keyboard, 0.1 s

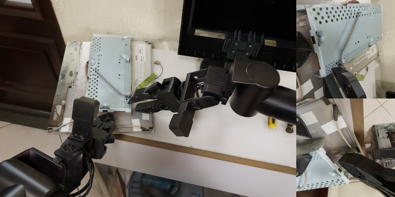R -37 669 447, -78 60 21, -56 -80 21, 29. L -112 672 394, 20 58 79, 96 4 -27, 1. Camera 707, 0 82 57, 100 0 0

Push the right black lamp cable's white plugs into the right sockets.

R> w1 x1 L> d4 r2 s2 q1 j1 x1
